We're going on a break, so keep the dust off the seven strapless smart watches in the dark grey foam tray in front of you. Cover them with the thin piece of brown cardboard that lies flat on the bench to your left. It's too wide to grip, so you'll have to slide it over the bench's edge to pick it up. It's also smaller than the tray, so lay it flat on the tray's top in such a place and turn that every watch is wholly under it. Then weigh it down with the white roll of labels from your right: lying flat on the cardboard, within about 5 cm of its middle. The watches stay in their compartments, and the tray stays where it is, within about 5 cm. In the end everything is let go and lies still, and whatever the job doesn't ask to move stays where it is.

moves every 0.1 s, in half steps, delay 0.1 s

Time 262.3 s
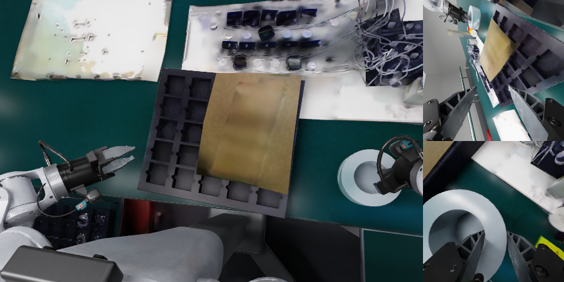C574 R558692265487597521587501550030e562599181 L414669273573553543455585473059e349620169

R446420533
R463450523
R485480512
R500496502
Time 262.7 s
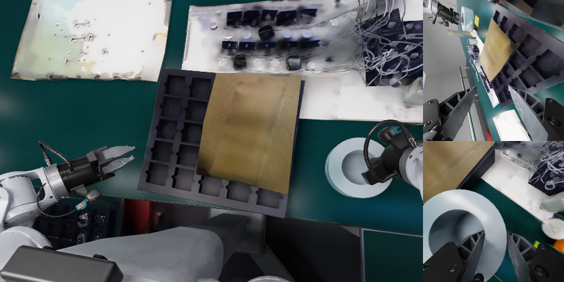C574 R552684268487597522586500550030e562599180 L414669273573553543455585473059e349620169

R498496502
R498496502
R498496502
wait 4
R495502507e503500506
R483504526502496500490e509502523
R462508551504492501490e516504548
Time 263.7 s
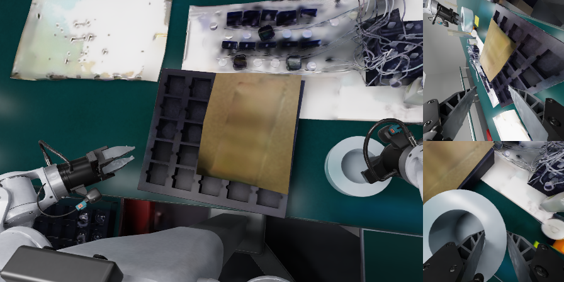C574 R551684271487597523586500551030e563599183 L414669273573553543455585473059e349620169

R438514570504488501490e522504576
R418518583504486501490e523506598
R396522586502482502490e519510617
R380526584500480502490e510514628
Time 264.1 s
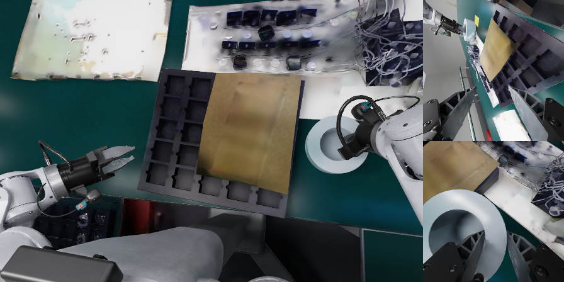C574 R537686287484595525582499557030e566600199 L414669273573553543455585473059e349620169

R364530574498480502490e499518635
R359532561498480500490e485518635
R359528548498478498490e474516630
R363526532496478497490e465518621
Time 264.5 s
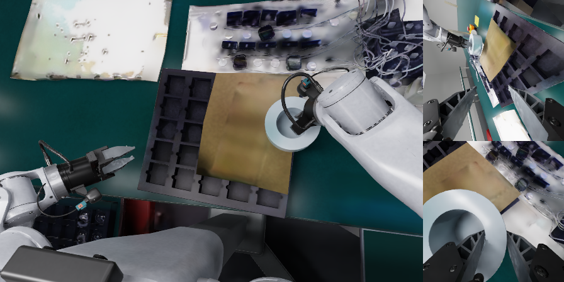C574 R507693300481596521574500567030e563604226 L414669273573553543455585473059e349620169

R375524518496480497490e459518606
R392522508498484498490e461516586
R419518500498488496490e466512563
R451512496498492498490e477508539
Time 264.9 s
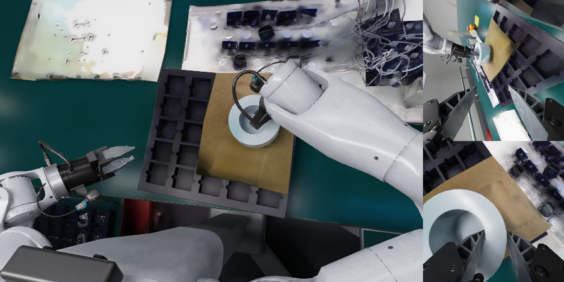C574 R488696302481596518568500573030e558606241 L414669273573553543455585473059e349620169

R477508497e490504517
R496506499
hold
hold
